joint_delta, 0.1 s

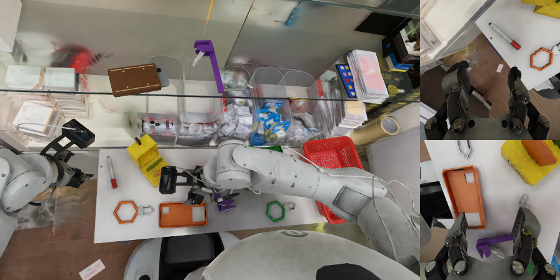R joints -35 -75 8 -95 -36 -6 74, 268 83 72, -8 33 -94, 99 -11 -12, 80. L joints 108 -31 -101 -112 34 -25 -62, 324 384 126, 29 -23 -93, -62 -79 0, 62. Camera 139 197 855, 34 -23 -91, -7 -97 22

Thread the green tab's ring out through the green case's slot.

R533433510573537552525502 L500500500500500500500501
